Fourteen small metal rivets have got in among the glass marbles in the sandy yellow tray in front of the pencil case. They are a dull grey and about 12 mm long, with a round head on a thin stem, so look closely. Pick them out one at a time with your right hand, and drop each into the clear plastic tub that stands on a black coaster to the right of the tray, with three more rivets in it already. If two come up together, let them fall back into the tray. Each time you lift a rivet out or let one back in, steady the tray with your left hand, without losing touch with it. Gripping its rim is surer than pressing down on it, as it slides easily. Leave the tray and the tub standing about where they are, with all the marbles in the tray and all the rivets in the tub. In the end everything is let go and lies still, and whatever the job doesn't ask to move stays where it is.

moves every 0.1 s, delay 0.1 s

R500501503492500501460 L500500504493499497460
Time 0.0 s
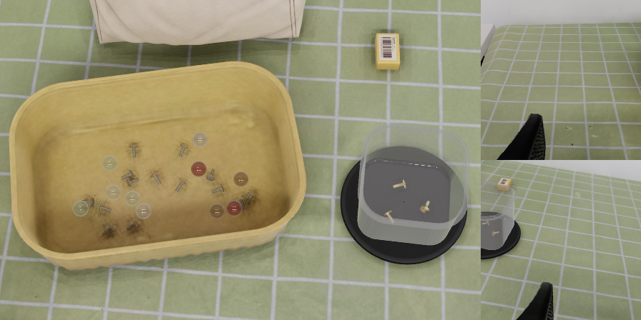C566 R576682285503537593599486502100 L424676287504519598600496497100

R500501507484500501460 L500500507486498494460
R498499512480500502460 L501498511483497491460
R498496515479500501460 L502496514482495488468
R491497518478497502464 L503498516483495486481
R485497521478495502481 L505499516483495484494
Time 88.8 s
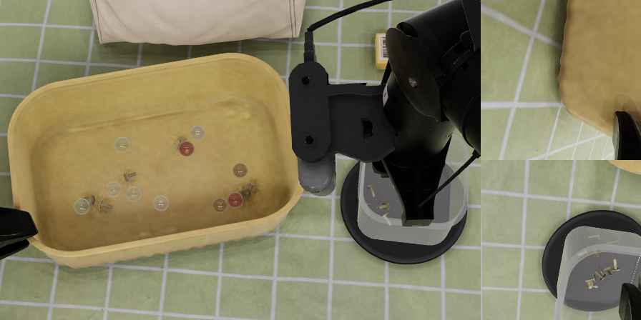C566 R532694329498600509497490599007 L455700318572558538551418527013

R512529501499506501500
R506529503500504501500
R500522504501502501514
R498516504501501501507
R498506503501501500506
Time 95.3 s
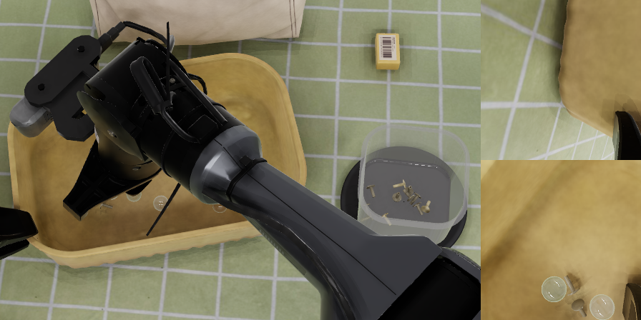C566 R474715336485598514564499576002 L455700318572558538551418527013

R505449499503500503500
R517435499504500504500
R530432500503500503500
R526454501
R515476502
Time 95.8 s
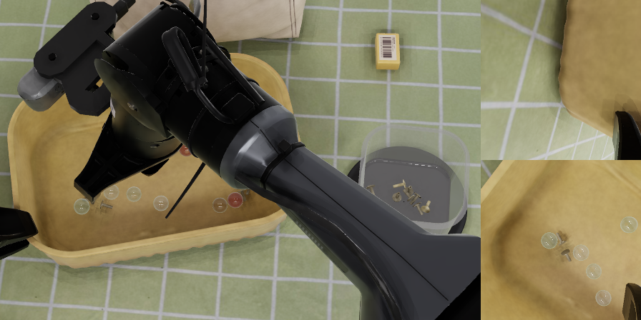C566 R478699334483597516565498576002 L455700318572558538551418527013

R504491501
R500496499
R500495500
R499495500
R499496500
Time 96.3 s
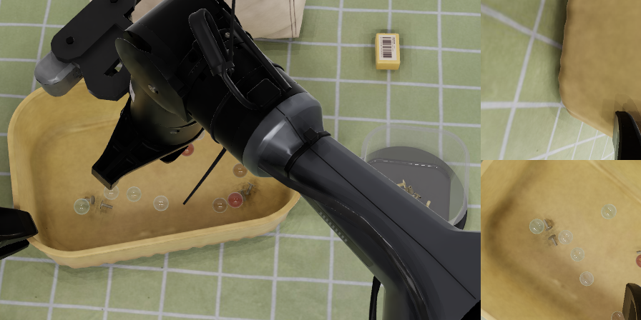C566 R482694334484597516565498576002 L455700318572558538551418527013

R499496501
R499496501
R499496501
R500496502
R500497501
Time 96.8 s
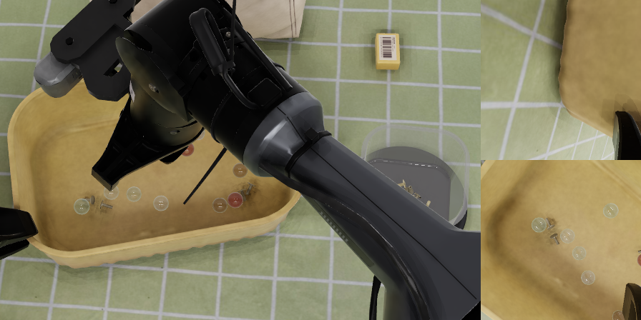C566 R482694334484597516565498576002 L455700318572558538551418527013

R499498501
hold
hold
hold
hold
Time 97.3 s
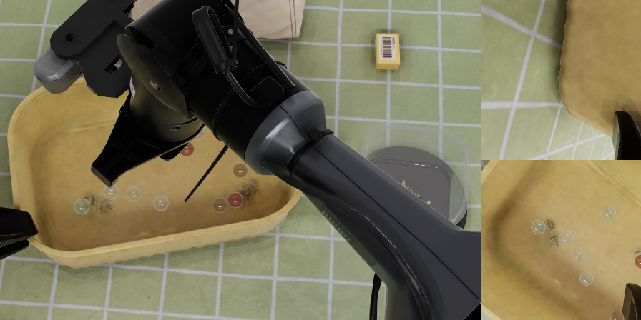C566 R482693335483597517565498576002 L455700318572558538551418527013

hold
R515501499500495498500
R530502497500490496500
R532503498500490496500
R535503500501489496500
R537504499501488496500
R539504498501487496500
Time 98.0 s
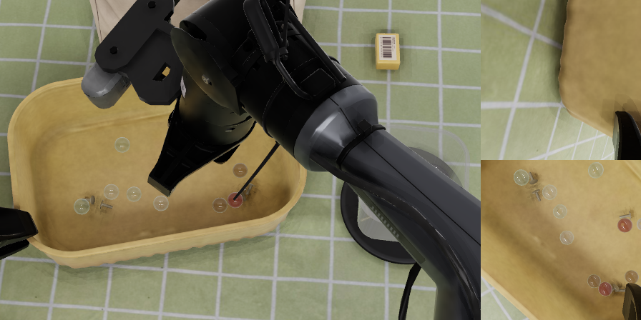C566 R494693333486598513555496583002 L455700318572558538551418527013

R541504499501486496500
R542504499501486495500
R539504498501486495500
R540504497501486495500
R542504497501486495500
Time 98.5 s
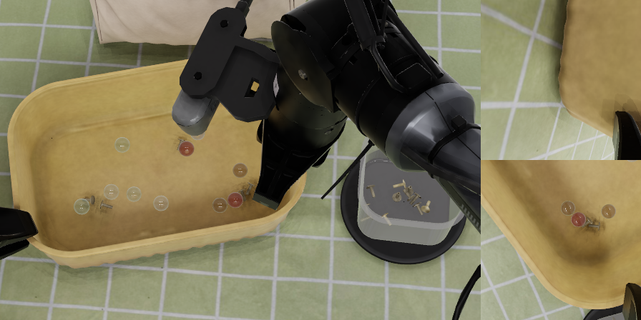C566 R511693331490599511538494592002 L455700318572558538551418527013

R541504498501487495500
R542506498500486495500
R543508498500485494500
R539509498501486494500
R530519499501489495500
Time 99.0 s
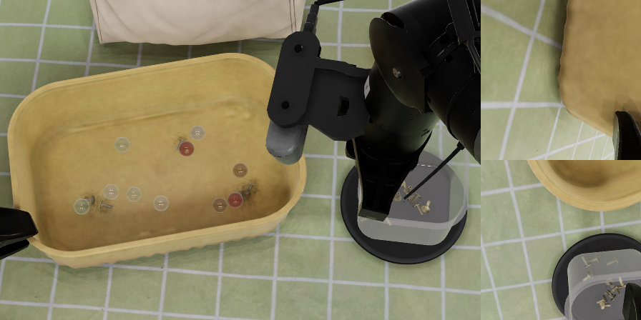C566 R528694329494599508519493598002 L455700318572558538551418527013

R522528500501491496500
R514530500501494497500
R508529500501496498500
R504523501500498499514
R503519500500499499509
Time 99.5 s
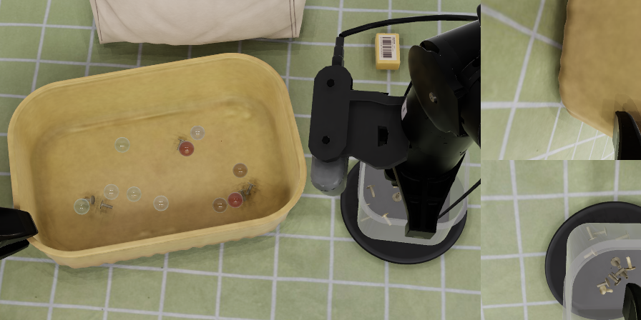C566 R534700329496600509510491599002 L455700318572558538551418527013

R503510500499500499507
R503503499
R500490499499496498500
R496478499499493498500
R488477500500487497495
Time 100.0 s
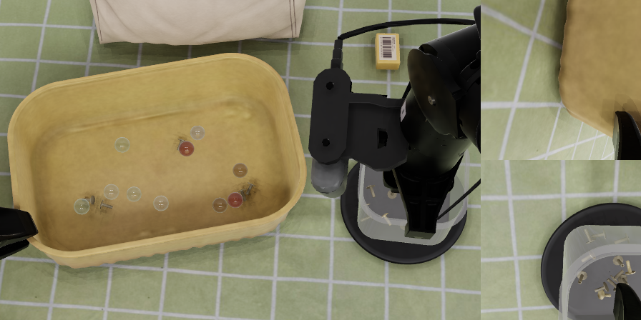C566 R534701330496599510508491599013 L455700318572558538551418527013

R482481500500482496495
R476491499500478496495
R475498500500477495495
R474504500500477495495
R474506500500477495500
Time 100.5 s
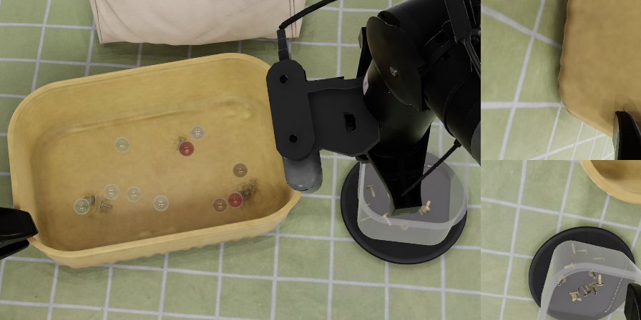C566 R527693331496599510486489598000 L455700318572558538551418527013

R474505501500477495500
R474505501499477495500
R474505501500477495506
R474506501502477496500
R475509501502477496500
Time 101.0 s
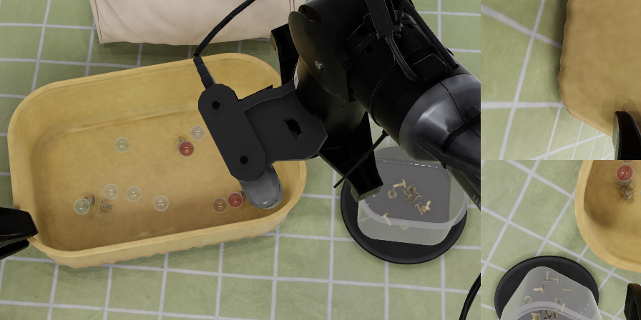C566 R514694333496599511453489588000 L455700318572558538551418527013

R476512502502478496500
R484512501501484496500
R490515500500491496500
R493517500499495497500
R494518500499497497500
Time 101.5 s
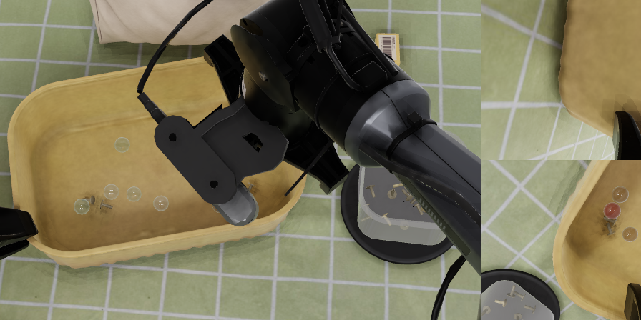C566 R506696334496599512434488575000 L455700318572558538551418527013

R495517500499498497500
R495515500499498497500
R495513501
R495512501
R495512500
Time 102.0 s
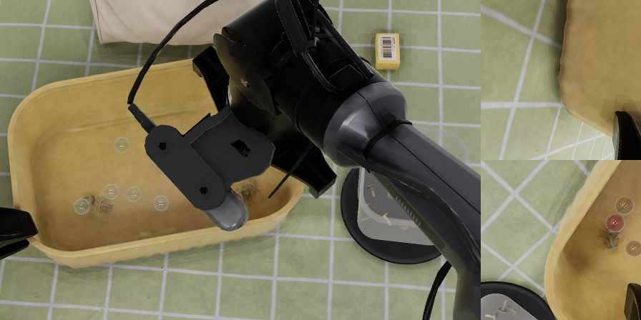C566 R504701334497599510433491573000 L455700318572558538551418527013

R496512500499499498500
R498510500
R499507500
R499505499
R500505499
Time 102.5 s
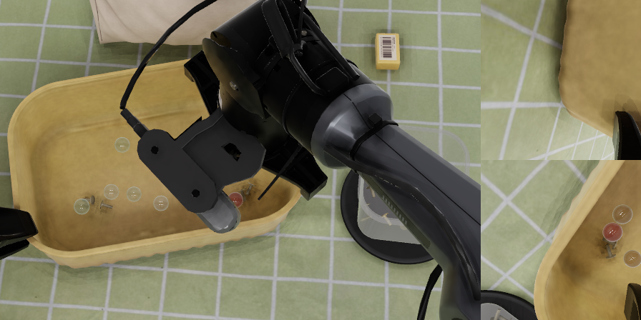C566 R503703335498599510432491573000 L455700318572558538551418527013

R500505499
R500505499
R501505499
R501503499
hold
hold
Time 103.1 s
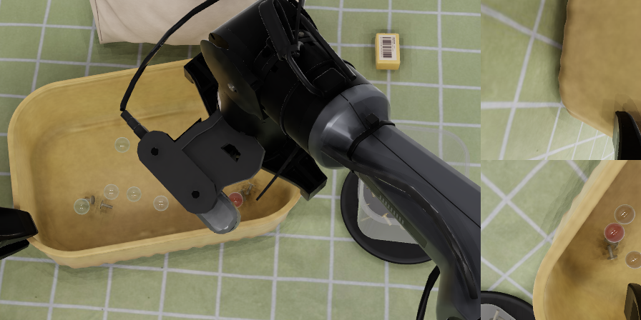C566 R503704335499600510432492573000 L455700318572558538551418527013

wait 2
R501507497
R501513494499500499500
R500518495
R499520498
R498519501
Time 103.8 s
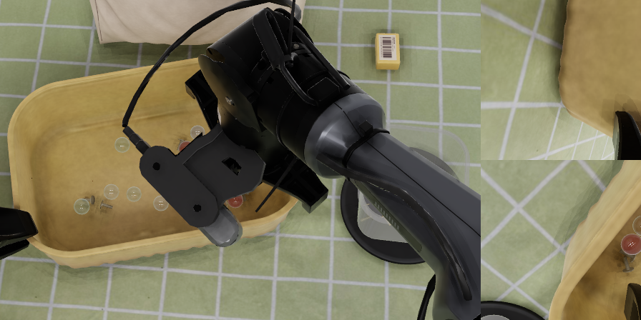C566 R503708333500600508431495572000 L455700318572558538551418527013

R498517502
R498511502
R498506501
R495503500500501501514
R492501498500501501510
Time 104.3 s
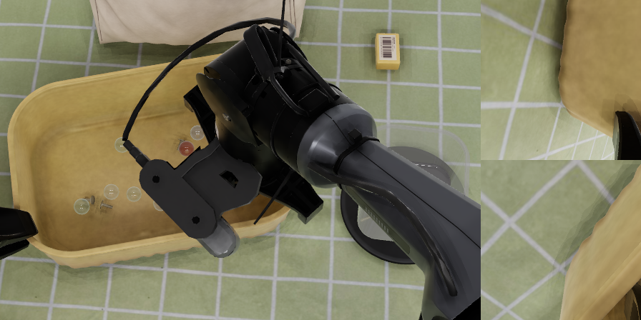C566 R503712333501600508431495572000 L455700318572558538551418527013

R489500497501501501514
R486500496501501501508
R489500498501501501510
R494498501501501501506
R497497503
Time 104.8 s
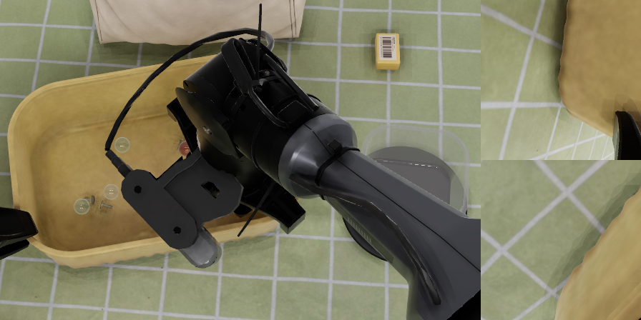C566 R499714331500600508431495572022 L455700318572558538551418527013

R498497504
R499497503
R499498503
R501486503501501500500
R502475503502501498500
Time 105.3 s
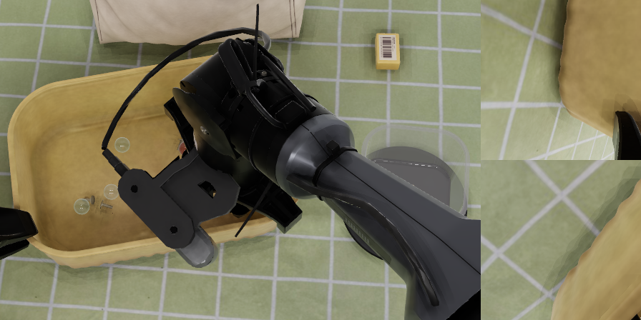C566 R498713331500600508431494572023 L455700318572558538551418527013

R507478504502501496495
R510484504503500496495
R510491503503500496500
R509494503503500497500
R510495502502501496500
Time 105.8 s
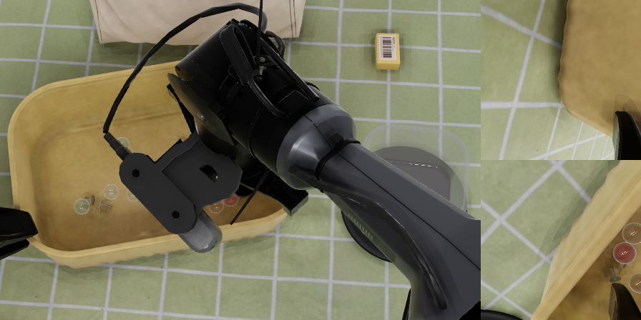C566 R501708334504599512431494572019 L455700318572558538551418527013

R511496502502501496500
R511497502501501496500
R508497500
R506497499
R504498499
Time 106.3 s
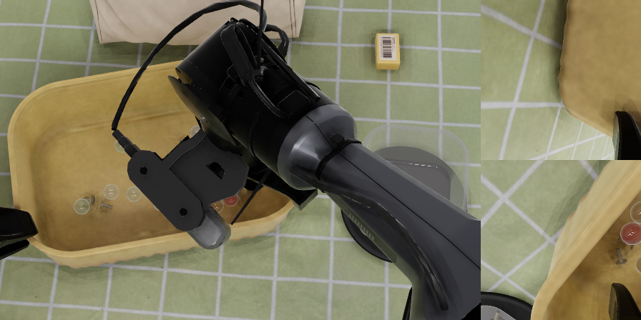C566 R503707335509599514431495573019 L455700318572558538551418527013

R503498499
R503498499
R503498499
R503498499
R502498499
R502499499
hold
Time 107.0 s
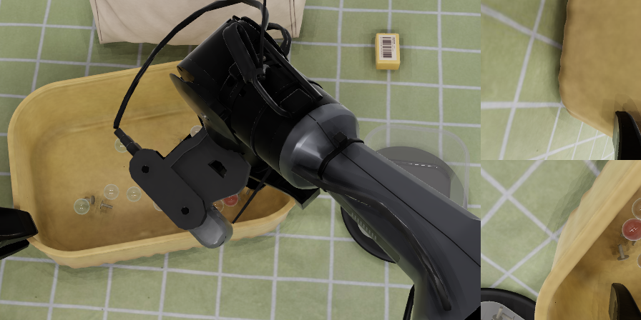C566 R504706335509599514432496573019 L455700318572558538551418527013

hold
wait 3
R495503496499497501500
R490506491497495502500
R488508489496493503500
R486509489496493503500
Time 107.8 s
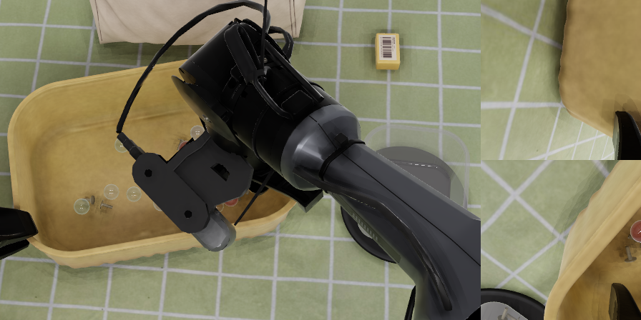C566 R504707334509599513431497572019 L455700318572558538551418527013

R488515492496494502500
R490520495497496501500
R492522497498497501500
R492520498
R493514499
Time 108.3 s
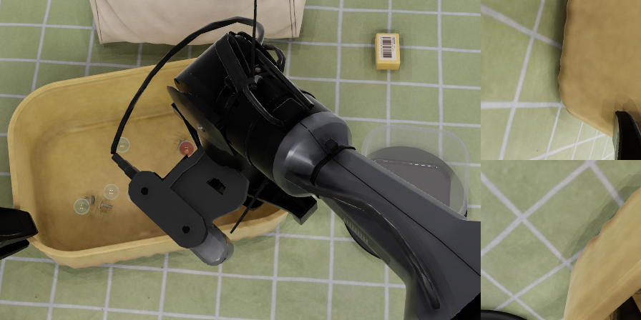C566 R503712331508599509428500569019 L455700318572558538551418527013

R493510499
R496507502
R499507504
R502507507
R504507509
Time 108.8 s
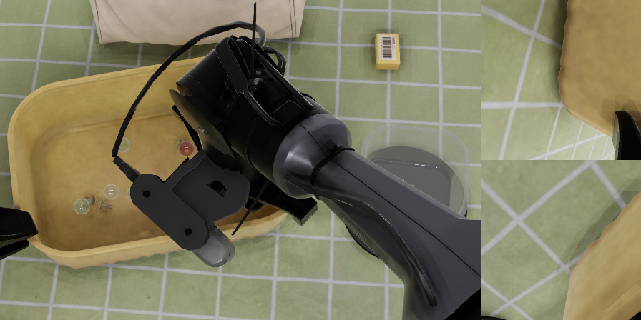C566 R503713332508599509427499568019 L455700318572558538551418527013

R502509507
R499511505
R496511503499499501495
R496511502499499501495
R497510501499500501492
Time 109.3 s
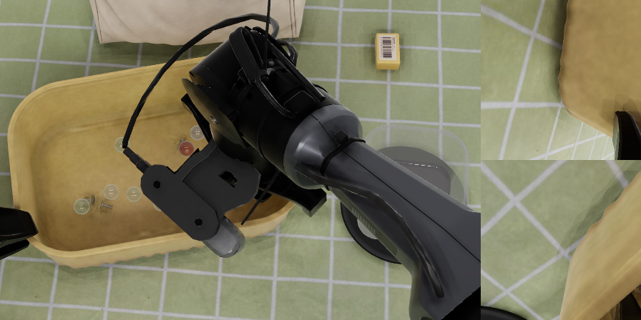C566 R504713334507599510427499568016 L455700318572558538551418527013

R497510500499500501493
R498511499499500500495
R498510499498500500495
R499510499498500500495
R500509498
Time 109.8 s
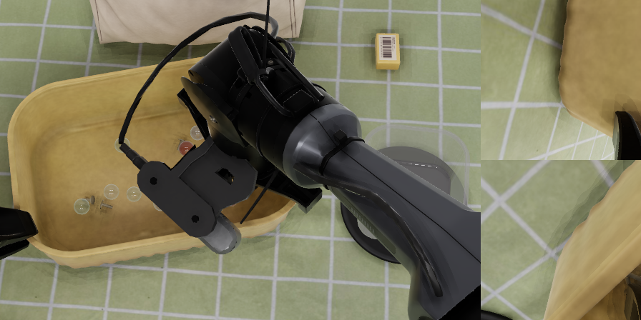C566 R503713335506599511427496568000 L455700318572558538551418527013

R501509497
R501509497
R501503497498499499506
R501498497
R502479496500499500500
R503459496503500502500
R512443496506500504500
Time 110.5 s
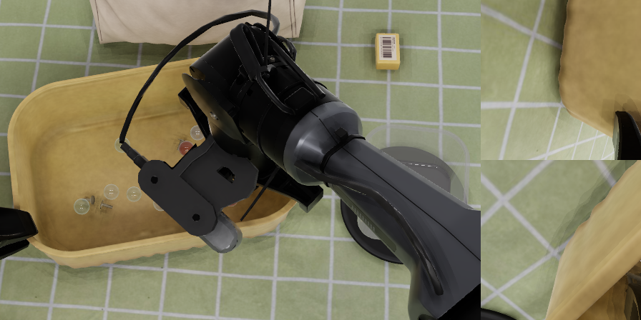C566 R504712335506599510427497568000 L455700318572558538551418527013

R519432497508500506500
R516450499506499504500
R509471499504499502500
R502487498
R500492498
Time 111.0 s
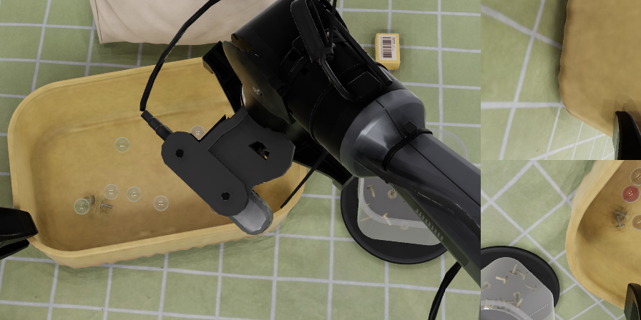C566 R508695334501599516428490568000 L455700318572558538551418527013

R499491499
R499490499
R499491499
R499494499
R499497499
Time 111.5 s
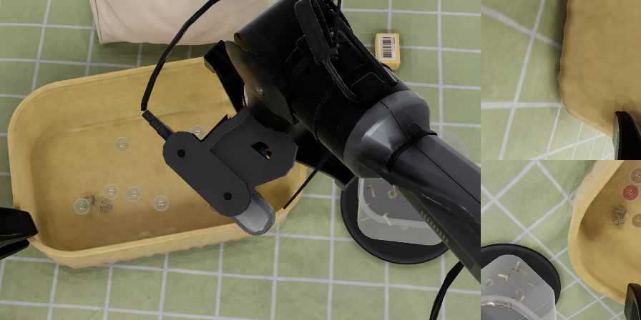C566 R508694334501599517427489568000 L455700318572558538551418527013

hold
hold
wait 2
R498500501500508502500
R496500503499515504500
R493500504499522506500
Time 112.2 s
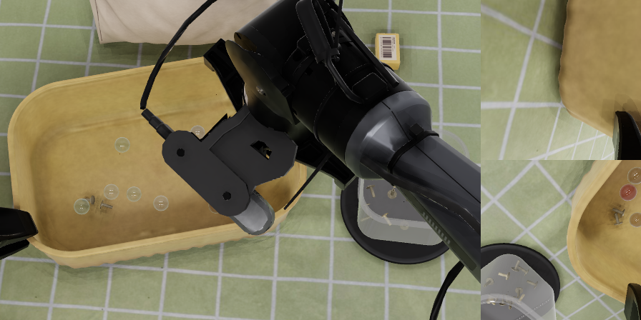C566 R508693334501599517428489568000 L455700318572558538551418527013

R491501505500524507500
R490502505500525507500
R489503505499525507500
R488503506499525507500
R489502506499525507500
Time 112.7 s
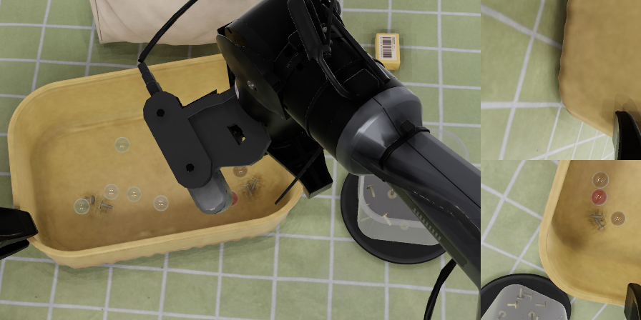C566 R506693335500598517452484587000 L455700318572558538551418527013

R489502505500525508500
R489502505500525508500
R488502506500525508500
R488502507500525508500
R488502506499525508500
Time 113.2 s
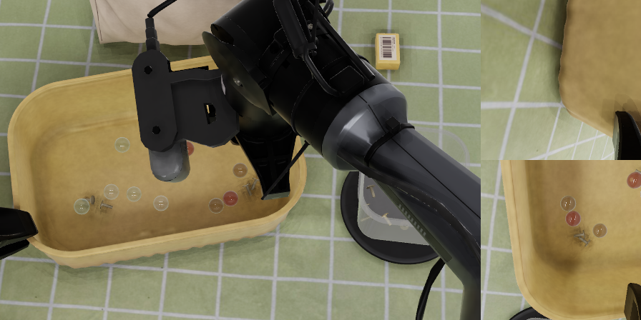C566 R503693336498598518488482598000 L455700318572558538551418527013

R489502506499525507500
R489502506499525507500
R489503505499525507500
R489503505499525507500
R489503506499525507500
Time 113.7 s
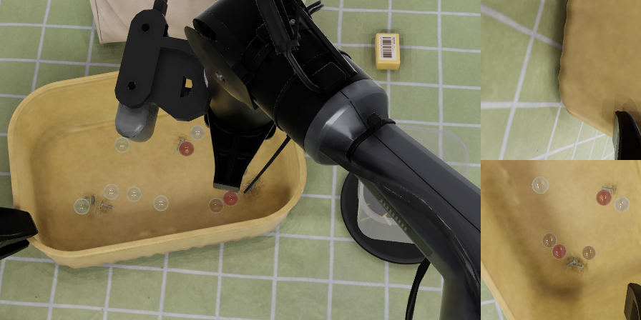C566 R500694338496598519519482597000 L455700318572558538551418527013

R489503506499525507500
R490503506500525507500
R491503506500525507500
R491504507500524507500
R491504507500524507500
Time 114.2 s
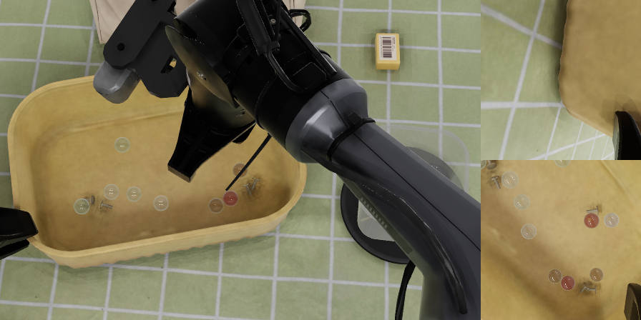C566 R496695339495598520554486583000 L455700318572558538551418527013

R492505507500524507500
R492505507500525506500
R492505508501525506500
R493506507501525506500
R493507506500525507500
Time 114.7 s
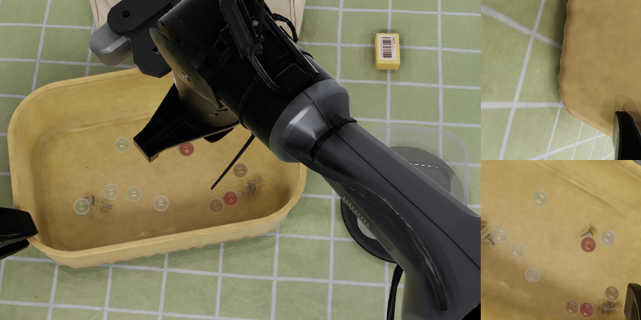C566 R493696341494598521579491561000 L455700318572558538551418527013

R493507507501524507500
R493507508501524507500
R492508508502518506500
R492509509502512504500
R492509509502507503500
